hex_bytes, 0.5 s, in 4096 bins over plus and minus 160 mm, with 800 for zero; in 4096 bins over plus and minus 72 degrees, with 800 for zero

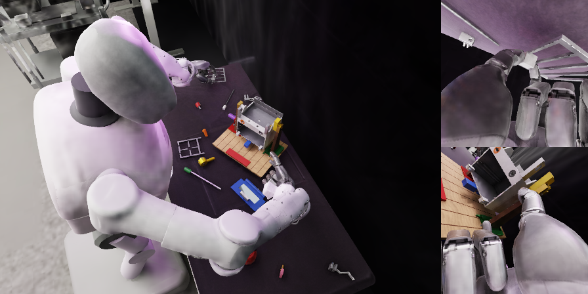R 176 938 580, -50 -10 86, -9 -98 -17, 68, tips -61 -55 199, -58 -136 199, -27 -77 96, -7 -80 91, 11 -88 81. L -48 1018 1106, 50 87 5, 11 -12 99, 16, tips -45 82 191, -46 107 192, -27 77 97, -6 80 92, 12 87 83. Camera 1063, -1 83 56, 100 1 0

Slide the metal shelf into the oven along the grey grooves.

8008008008008008003FF8008008008008008008008008008008008008008008007B27257BA8617DF7D7FFF800800800800800800800800800800800800800800800
